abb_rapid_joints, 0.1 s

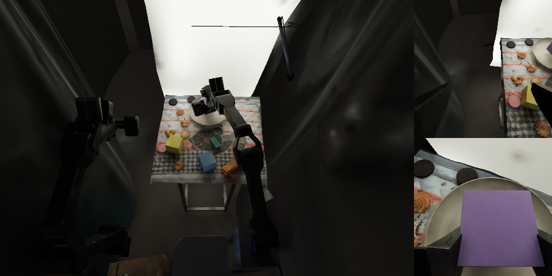R joints 14 142 124 -31 -5 -6, 612 -75 78, 61 25 -75, 39 -92 0, 47. L joints -1 70 74 -44 0 0, 356 247 292, 77 -1 -64, -1 -100 1, 86. Camera -115 -41 922, 54 -3 -84, -2 -100 2
T_ROB_R: MoveAbsJ [14.5,142.4,123.9,-30.7,-5.2,-6.4], vmax, fine, tool0;
T_ROB_R: g_MoveTo 46.7;
T_ROB_L: MoveAbsJ [-0.6,70.1,74.4,-43.7,0.0,-0.4], vmax, fine, tool0;
T_ROB_L: g_MoveTo 85.8;

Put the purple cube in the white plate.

T_ROB_R: MoveAbsJ [14.5,142.4,122.8,-29.1,-5.0,-6.2], vmax, fine, tool0;
T_ROB_R: g_MoveTo 2.6;
T_ROB_L: g_MoveTo 86.0;
